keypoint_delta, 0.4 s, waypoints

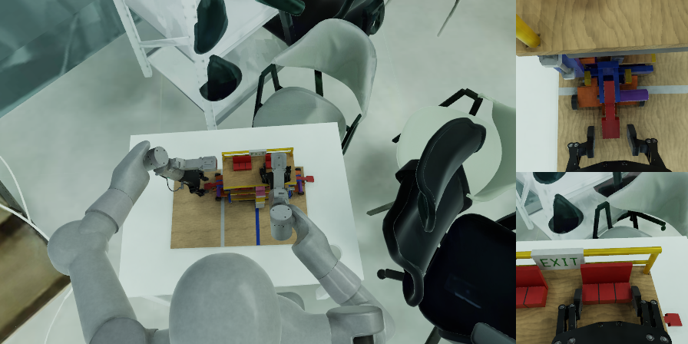R 49 1122 505, -4 49 87, 100 -3 6, 59. L -194 1230 488, 49 87 4, 7 1 -100, 40. Camera 1278, 0 92 40, 100 1 0

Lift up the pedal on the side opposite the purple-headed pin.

R500500500541499502459501498 L505510500499500495499500504
